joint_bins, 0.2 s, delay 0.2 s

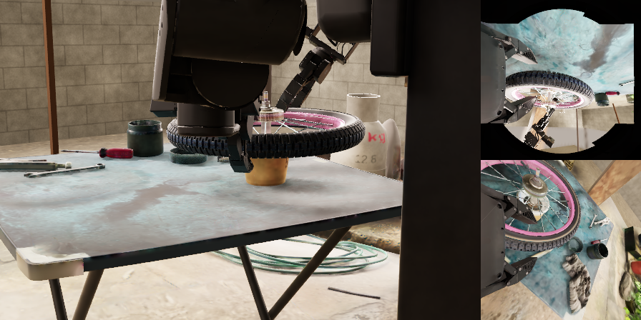R joints -29 -55 29 -96 -43 60 37, 492 -264 116, 27 53 -81, 64 -72 -26, 88. L joints 36 25 -17 -130 94 23 23, 264 4 107, 57 -65 -50, 33 -38 87, 87. Camera -652 706 296, 79 -59 -19, -60 -80 0

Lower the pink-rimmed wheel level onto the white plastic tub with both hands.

130 114 117 118 117 135 132 208 151 140 146 109 136 126 124 208
